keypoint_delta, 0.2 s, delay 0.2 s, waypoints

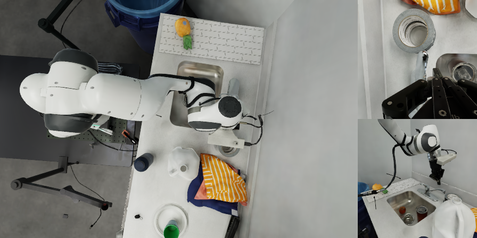R 195 933 11, 14 98 -17, -98 16 14, 0. Camera 1131, -1 100 6, 100 1 0

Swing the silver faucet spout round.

R556512461500504532492504536
